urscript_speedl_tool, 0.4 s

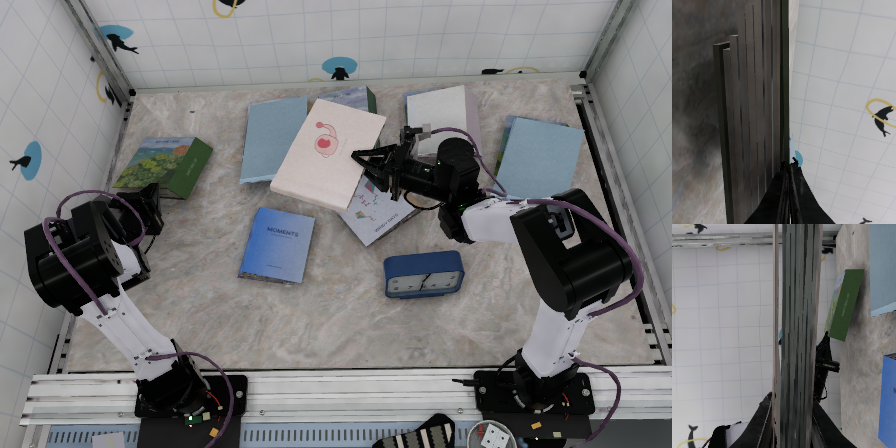R 2 745 550, -91 3 41, 2 100 -3, 15. L -433 869 582, 12 25 96, -9 -96 26, 2. Camera 943, -5 87 49, 100 5 0

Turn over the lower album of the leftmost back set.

speedl(in_tool([0.000, 0.000, 0.000, 0.00, 0.00, 0.00]), a=5) # right
rq_move(255) # right
speedl(in_tool([0.000, -0.001, 0.000, 0.00, 0.00, -0.01]), a=5) # left
rq_move(255) # left
